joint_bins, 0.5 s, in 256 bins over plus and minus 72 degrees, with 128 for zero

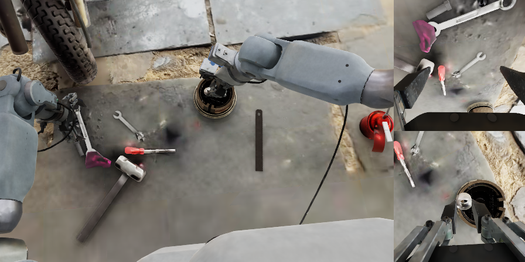R joints 4 62 -70 74 57 -41 -19, 513 -22 167, 11 34 -93, 91 -42 -5, 23. L joints 43 -48 -12 -70 -148 5 -79, 459 364 139, 4 -24 -97, 100 -5 5, 100. Camera 110 57 1192, 26 -3 -96, -10 -99 0

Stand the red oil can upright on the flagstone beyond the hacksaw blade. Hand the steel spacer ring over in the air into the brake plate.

142 146 101 112 149 128 133 0 115 124 142 144 136 112 133 253
